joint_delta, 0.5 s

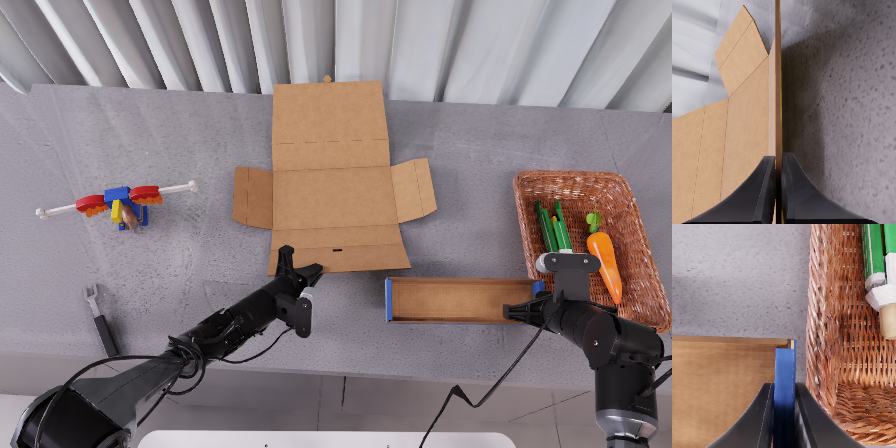R joints -14 64 -55 9 56 -19, 264 -338 132, 53 1 -85, 0 -100 -1, 8. L joints -32 93 -40 25 -24 45, 342 28 64, 67 -62 -41, -54 -4 -84, 2. Camera -3 -10 854, 49 0 -87, 1 -100 0

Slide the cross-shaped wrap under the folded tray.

R500500500500500500492 L431419612362445607498
